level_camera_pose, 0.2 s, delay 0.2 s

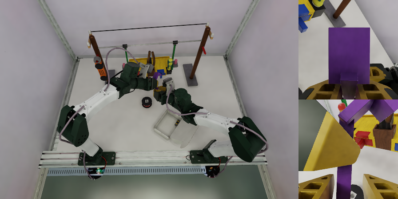R 34 749 487, -67 23 71, 74 26 62, 30. L 24 719 506, 78 53 34, 62 -58 -53, 12. Camera 950, -1 87 50, 100 1 0
R509687372433523571574526562030 L506680377578553534562442447012

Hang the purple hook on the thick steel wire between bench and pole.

R515683365432522570573526563038 L506679378577552537563443447000
